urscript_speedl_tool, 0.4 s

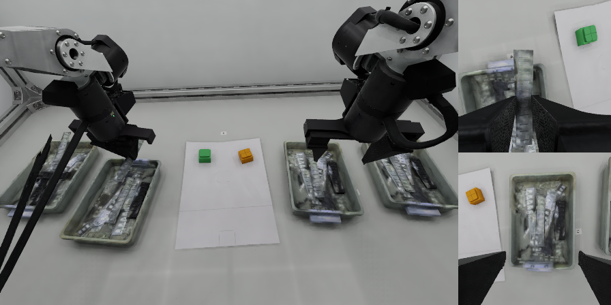R 197 309 273, 1 99 17, 100 0 -8, 87. L -225 353 330, 4 99 15, 98 0 -21, 19. Camera 456, -2 73 68, 100 3 0

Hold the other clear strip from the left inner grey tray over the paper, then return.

speedl(in_tool([0.000, 0.000, 0.000, 0.00, 0.00, 0.00]), a=5) # right
rq_move(1) # right
speedl(in_tool([0.023, 0.129, -0.040, 0.01, -0.13, -0.11]), a=5) # left
rq_move(235) # left
